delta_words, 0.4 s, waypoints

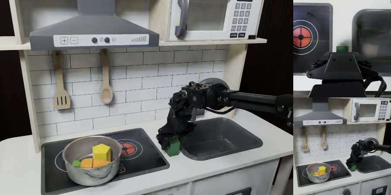R 78 322 507, -13 94 32, 92 -1 38, 43. Camera 351, 2 38 93, 100 -4 0

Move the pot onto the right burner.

R left 2 up 56 near 24 tipnear 2 cw 1 open 1
